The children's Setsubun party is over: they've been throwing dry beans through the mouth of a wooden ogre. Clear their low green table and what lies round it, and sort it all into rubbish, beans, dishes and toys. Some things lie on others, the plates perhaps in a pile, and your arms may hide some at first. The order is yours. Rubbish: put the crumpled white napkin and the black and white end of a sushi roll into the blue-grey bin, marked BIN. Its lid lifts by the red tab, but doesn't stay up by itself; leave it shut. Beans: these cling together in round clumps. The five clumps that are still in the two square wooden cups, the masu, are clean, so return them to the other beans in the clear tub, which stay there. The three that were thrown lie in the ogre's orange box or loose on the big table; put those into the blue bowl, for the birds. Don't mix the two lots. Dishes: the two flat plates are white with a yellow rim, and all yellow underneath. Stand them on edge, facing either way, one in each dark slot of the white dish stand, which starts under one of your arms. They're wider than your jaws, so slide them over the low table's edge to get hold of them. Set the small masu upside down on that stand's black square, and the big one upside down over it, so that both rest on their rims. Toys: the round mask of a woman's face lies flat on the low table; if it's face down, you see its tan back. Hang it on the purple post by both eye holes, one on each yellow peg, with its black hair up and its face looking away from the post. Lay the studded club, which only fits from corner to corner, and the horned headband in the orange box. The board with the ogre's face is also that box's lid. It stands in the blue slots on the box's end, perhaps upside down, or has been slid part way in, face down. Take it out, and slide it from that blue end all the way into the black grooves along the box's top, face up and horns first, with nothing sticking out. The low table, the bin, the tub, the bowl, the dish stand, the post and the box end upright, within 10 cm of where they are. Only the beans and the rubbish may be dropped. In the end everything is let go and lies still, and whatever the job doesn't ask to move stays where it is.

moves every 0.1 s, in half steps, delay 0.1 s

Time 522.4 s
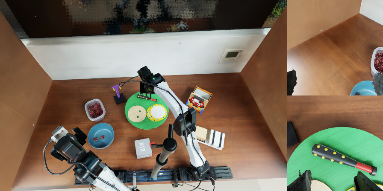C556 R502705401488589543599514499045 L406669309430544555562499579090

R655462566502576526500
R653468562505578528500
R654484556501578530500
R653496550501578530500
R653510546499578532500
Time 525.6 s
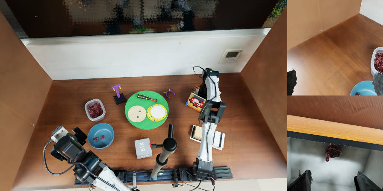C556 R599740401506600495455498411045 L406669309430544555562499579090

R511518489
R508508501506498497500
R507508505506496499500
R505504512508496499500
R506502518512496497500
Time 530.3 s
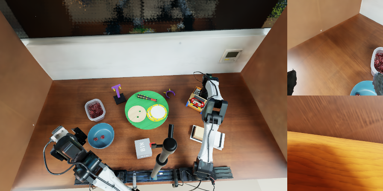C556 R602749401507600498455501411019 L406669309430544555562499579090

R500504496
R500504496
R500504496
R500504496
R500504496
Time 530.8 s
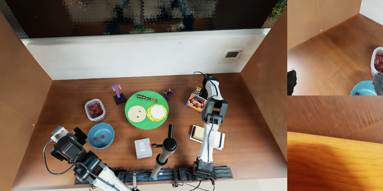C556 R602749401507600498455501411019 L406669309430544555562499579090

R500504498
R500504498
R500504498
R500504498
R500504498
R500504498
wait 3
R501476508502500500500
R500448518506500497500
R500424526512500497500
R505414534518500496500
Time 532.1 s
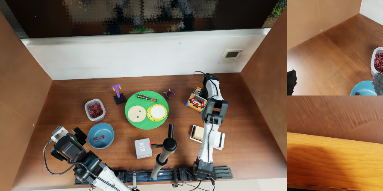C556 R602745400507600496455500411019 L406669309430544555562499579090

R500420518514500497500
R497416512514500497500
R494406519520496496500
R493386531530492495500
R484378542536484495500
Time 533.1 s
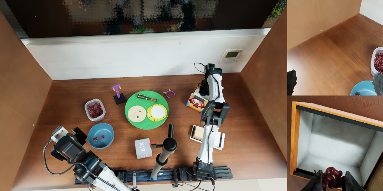C556 R596724405508599511467513406019 L406669309430544555562499579090

R404384541534436497500
R387382539536430495500
R363390533534420495500
R346402527531412493500
R333420514527410493500
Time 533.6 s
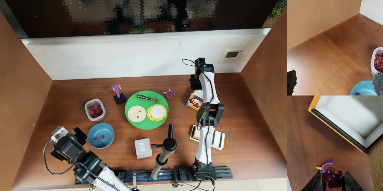C556 R575712410502597525507525403019 L406669309430544555562499579090

R328430508526410494500
R328438492523412492500
R330444486523414492500
R331448478524416494500
R332454468522418494500
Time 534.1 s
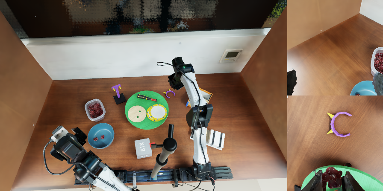C556 R540707409491595531558531424019 L406669309430544555562499579090

R337466459522420494500
R337474451520422494500
R342486441517424492500
R345492436517424492500
R350504428515426493500
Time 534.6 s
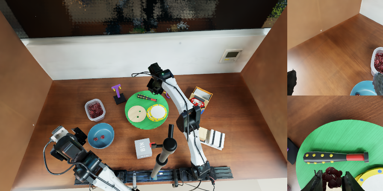C556 R506708398480593530588530464019 L406669309430544555562499579090

R354506426515426493500
R359510417515428493500
R361518415515428493500
R368532406515428491500
R372540406515428491500
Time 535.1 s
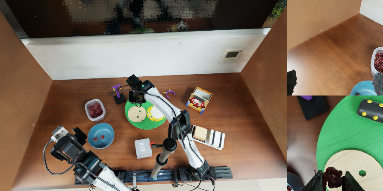C556 R476711380471592526596527511019 L406669309430544555562499579090

R380552399515428489500
R382554399517428488500
R387558394519426490500
R389560392521426492500
R390556396526424494500
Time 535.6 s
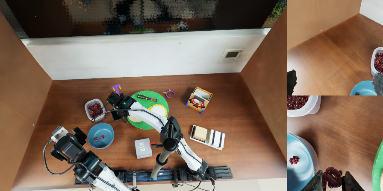C556 R451720357465592519581519555019 L406669309430544555562499579090

R388554398530422495500
R400568417530426495500
R409572434530430497500
R437570468526448502500
R457566492520462504500
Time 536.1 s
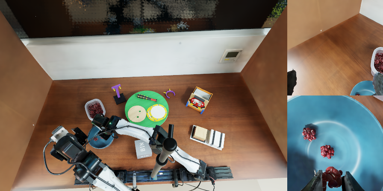C556 R432736336460591515548507588019 L406669309430544555562499579090

R472546505516476504500
R476534506513484505500
R483522508508490503500
R488514505504494502500
R492512505
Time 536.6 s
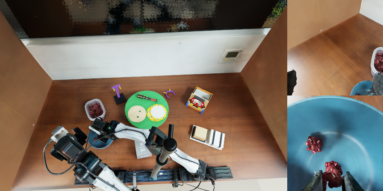C556 R427742336455587517537501593019 L406669309430544555562499579090

R492512505
R492512503
R492510503
R492508503
R492502503
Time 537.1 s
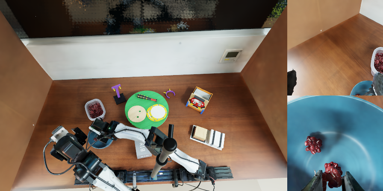C556 R427743336455588517536501593019 L406669309430544555562499579090

R492494503
R492492503
R494492501
R494494501
R496494500
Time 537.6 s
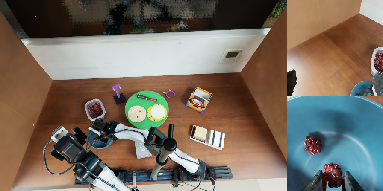C556 R426744336455588517535500594019 L406669309430544555562499579090

R496494500
R498494500
R498494500
hold
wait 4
R500498500500500502527
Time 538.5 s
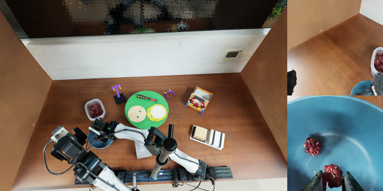C556 R426744336454587517535500594019 L406669309430544555562499579090

R500498500500500502527
R502500500500500500514
R506502497
R506502497
R506502497
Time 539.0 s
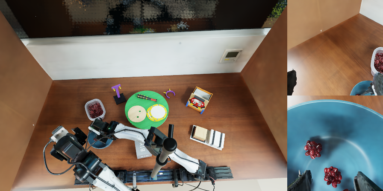C556 R425743337453587518535500594046 L406669309430544555562499579090

R506502499
R504500500
hold
R502496500
R500496500
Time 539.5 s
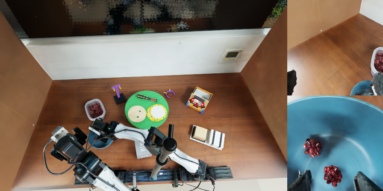C556 R426744336454587517535500594046 L406669309430544555562499579090

R500494500
R500492500
R500492500
R498492500
R498492500
R498492500
R498492500
R498492500
R492452503503500506500
R484414506505500510500
R488390517505502512500
R491378527507502513500
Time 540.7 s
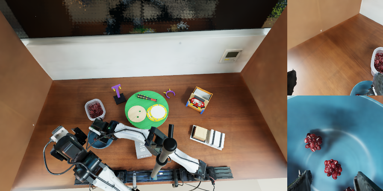C556 R427741336456588516535500594046 L406669309430544555562499579090

R523386554509504507500
R554400583508508501500
R585412612510510497500
R600416625512510495500
R610422616509508493500
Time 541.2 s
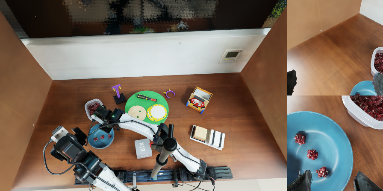C556 R437723348458589520540498592046 L406669309430544555562499579090

R613430606509506491500
R616438599507506489500
R620444597505506489500
R624452597503508492500
R627460592501508492500
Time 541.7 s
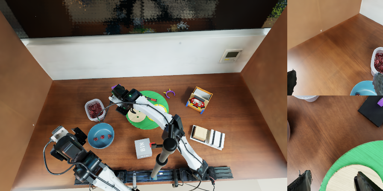C556 R465712369471593524548492587046 L406669309430544555562499579090

R631482588497508492500
R633500586493508493500
R634510580491510493500
R636512579489510495500
R630524580490510499500
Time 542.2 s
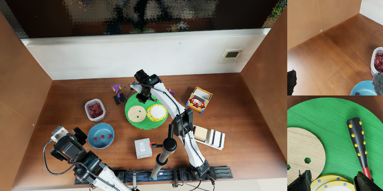C556 R496709387481596522558493581046 L406669309430544555562499579090

R626544582490510501500
R626582578486508501500
R623600573484508502500
R619612569484508504500
R617626565482508506500
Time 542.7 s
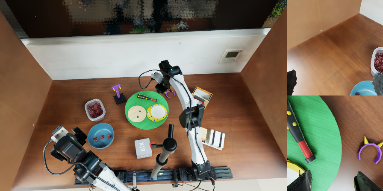C556 R526712404483596523568494573046 L406669309430544555562499579090

R608636560485506507500
R602634561489506509500
R583616550495502509500
R568606542497500508500
R543580534499498508500
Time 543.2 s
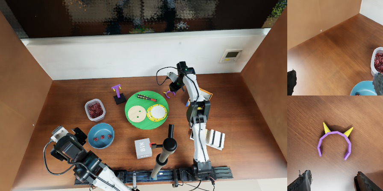C556 R550728418482595525575497566046 L406669309430544555562499579090

R527566526499496508500
R510556517499494506500
R501542512499494506500
R496538504496496504500
R498538504496498504500
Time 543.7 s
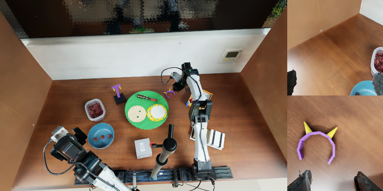C556 R555733422479594527575497567046 L406669309430544555562499579090

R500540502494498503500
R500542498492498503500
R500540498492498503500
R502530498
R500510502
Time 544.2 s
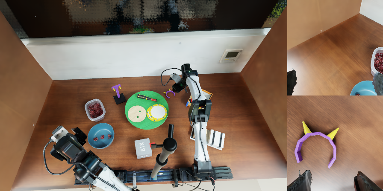C556 R555737422478594525574500567046 L406669309430544555562499579090

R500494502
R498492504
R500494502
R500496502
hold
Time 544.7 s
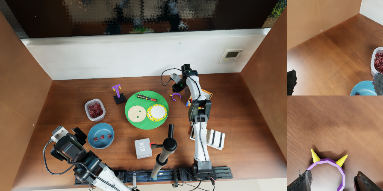C556 R555737423477594525574500567046 L406669309430544555562499579090

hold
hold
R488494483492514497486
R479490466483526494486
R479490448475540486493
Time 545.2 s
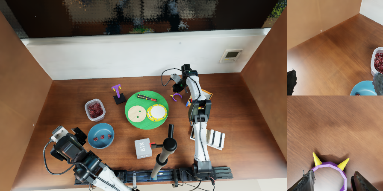C556 R555738422478595523575501566036 L406669309430544555562499579090

R476484440472548481500
R487484445476548478500
R502482456484546475500
R512476479494534480500
R513474489499522486500
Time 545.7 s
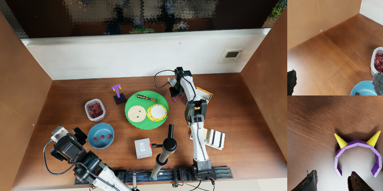C556 R551740410491599507588505546032 L406669309430544555562499579090

R508472497503512490500
R504470502507508493500
R500470504507506493500
R500470502506504495500
R498470500506502495500
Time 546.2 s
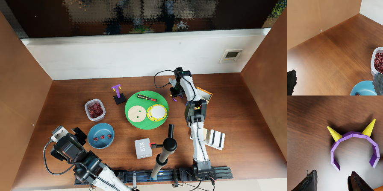C556 R553741409495600505592503540032 L406669309430544555562499579090

R496472504508502497500
R498478502
R500492500
R502510496
R502520496
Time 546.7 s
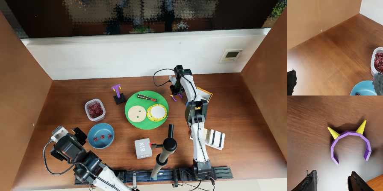C556 R552735410497599510592499539032 L406669309430544555562499579090

R502516496
R500512500
R500510498
R500508500
R500508500
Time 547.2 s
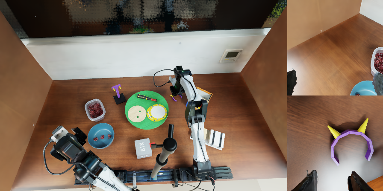C556 R552736409497600509592500539032 L406669309430544555562499579090

R500506500
R500506500
R501536492492500501500
R501566486488500499500
R501576486488500499500
R499572490490500499500
R500560496
R500556496
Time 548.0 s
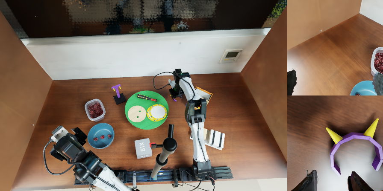C556 R552744409497600507592500539032 L406669309430544555562499579090

R498544502498500500500
R497534506502500502500
R496526502
R497518494
R498510496
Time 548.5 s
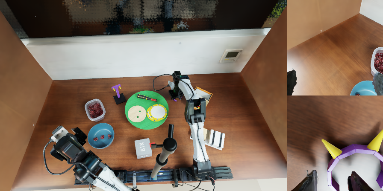C556 R552749411497600509592500539032 L406669309430544555562499579090

R498508496
R498508496
R498508496
R500508496
R500508496
R500508496
R500506498
R500504498
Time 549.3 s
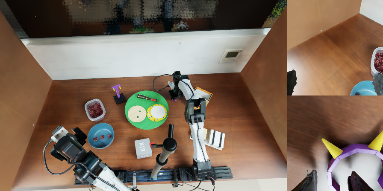C556 R552750410497600508592500539032 L406669309430544555562499579090

R500504500
R500504500
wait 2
R500502500500500500467
R500500500500500500467
R498500500500500500490
R500500500
hold
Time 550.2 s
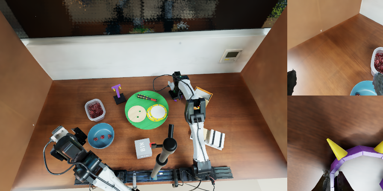C556 R552751410497600508592500539004 L406669309430544555562499579090

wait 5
R499460510506500499496
R500420520512502501496
R511380531520510502496
R524356540526518502496
R558352537528538503496
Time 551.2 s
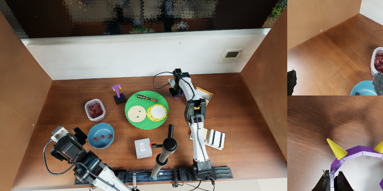C556 R552741411497599510593499538004 L406669309430544555562499579090

R586354540535554505496
R632400517523572506496
R657414503517584506496
R653438483509582505496
R637468467498576504496
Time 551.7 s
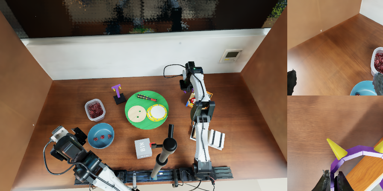C556 R571728415499598519600501501004 L406669309430544555562499579090

R602488454490562503496
R573494447486550501496
R548488453488538501496
R534480461492530499496
R526468477500520498496
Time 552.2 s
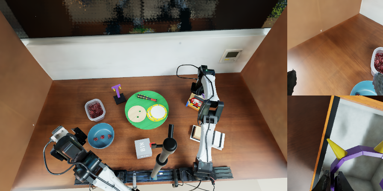C556 R587733407501600507594502466004 L406669309430544555562499579090

R521464486504512496496
R517456492506506495496
R516454496508504495496
R516452498510504495496
R516452500510504495496
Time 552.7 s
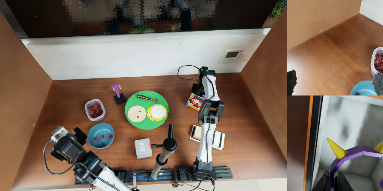C556 R588735405500600504592501461004 L406669309430544555562499579090

R516456496508504495496
R512468499506502495496
R506486499
hold
R500504500
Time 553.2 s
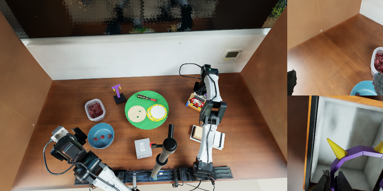C556 R591728405503600507591501459004 L406669309430544555562499579090

R498504500
R498504500
R498504500
R498504500
R498504500
R498504500
R498504500
R498504500
R499506494500496500496
R501506488500494500496
R501512490500492502496
R502508500504492502496
R502512504506492501496
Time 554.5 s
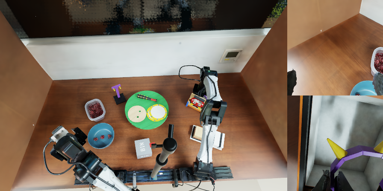C556 R590733403503600506592500460004 L406669309430544555562499579090

R502518502502494502496
R500522498
R500524502
R500530498
R500526500
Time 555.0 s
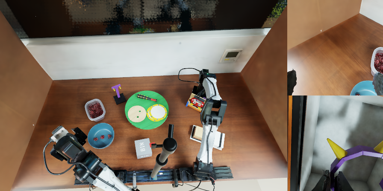C556 R591739403503600506592500462004 L406669309430544555562499579090

R500524500
R500524500
R503516506
R503506512506496501496
R503502514508496501496
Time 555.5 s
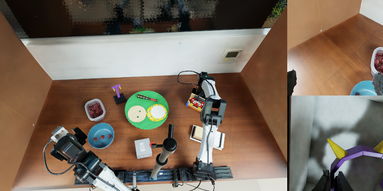C556 R591744403503600507592500462004 L406669309430544555562499579090

R503502508
hold
R500496502
R500496502
R500496502
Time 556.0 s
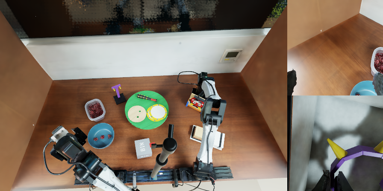C556 R591745404503600508593500462004 L406669309430544555562499579090

R500494502
R498492502
R498492504
R498494502
hold
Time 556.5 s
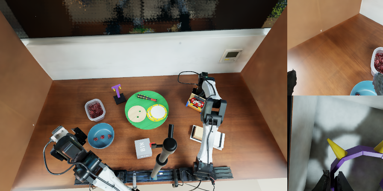C556 R591745404502600509593501463004 L406669309430544555562499579090

hold
hold
hold
R500502500498500498514
R500500500498500498511
R500500500500500500508
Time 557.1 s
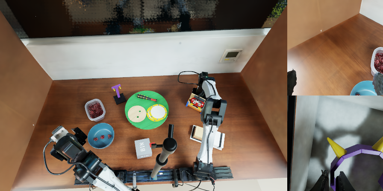C556 R591745405502600510593501463011 L406669309430544555562499579090

hold
hold
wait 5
R503472510504500498500
R504442518508500497500
R504430520508500497500
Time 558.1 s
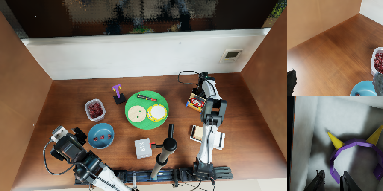C556 R591743404502600509593501463016 L406669309430544555562499579090

R502436518506500499500
R497444514506498499500
R494448517506496499500
R486454521508492499500
R479458530512488501500
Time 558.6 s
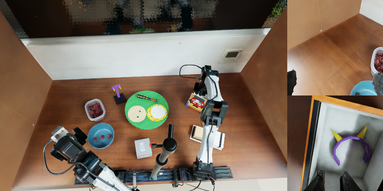C556 R591729406503599513593502464016 L406669309430544555562499579090

R469466531512482501500
R457468530512478503500
R439464534516470502500
R429462535516464502500
R396462526514446503500
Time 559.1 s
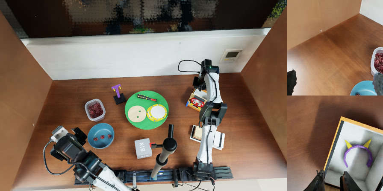C556 R586718412501597524597505474016 L406669309430544555562499579090

R365462517514430503500
R338486487502416502500
R328490468500408500500
R330500450496404500500
R337512437492404501500
